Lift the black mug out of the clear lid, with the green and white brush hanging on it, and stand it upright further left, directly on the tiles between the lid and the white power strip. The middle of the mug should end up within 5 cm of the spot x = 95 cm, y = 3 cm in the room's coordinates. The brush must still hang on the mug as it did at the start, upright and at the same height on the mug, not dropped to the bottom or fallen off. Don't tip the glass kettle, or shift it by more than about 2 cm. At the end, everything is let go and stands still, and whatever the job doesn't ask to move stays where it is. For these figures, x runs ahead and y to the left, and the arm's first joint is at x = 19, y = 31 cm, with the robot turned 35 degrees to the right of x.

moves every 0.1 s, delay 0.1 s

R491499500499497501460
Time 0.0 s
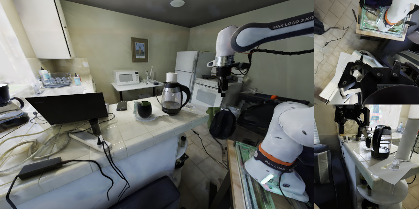C525 R601555397515598490466495406088e677482321

R481497500499495503460
R461494499498491504460
R443490500498489506460
R423487501497487507465
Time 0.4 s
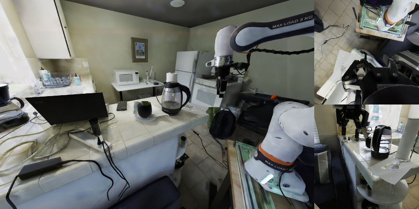C525 R596554396513599490471494405058e676482323

R409485502496486507475
R400485503496484507485
R396486505496483507495
R394489507496483508500
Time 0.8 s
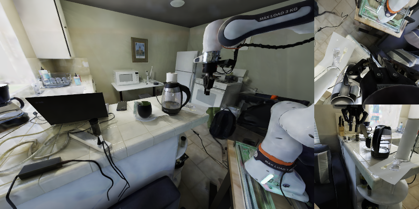C525 R573550394507599489485490402028e665477332

R394491509495482508500
R394494512495482508500
R393497514495482509500
R393502518496482509500
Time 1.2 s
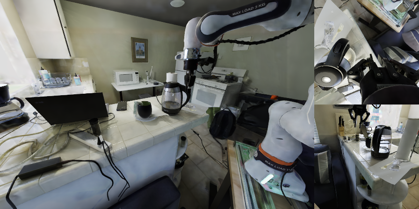C525 R545548394502599486503486401028e646475341

R393507520496482509500
R394513523496483508500
R395518525496483508500
R402522527497484508500
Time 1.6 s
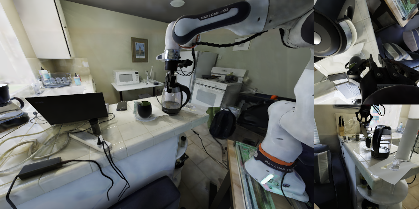C525 R517551397497598482520483404028e623479349

R410524528497485508500
R428521525497487507500
R442516523497488506500
R463507516497492505500
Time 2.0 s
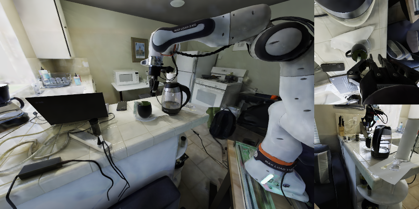C525 R493560403494598479534483408028e603489357

R478499510497495504500
R488493505497497503500
R493490501498498502500
R495491499498498502500
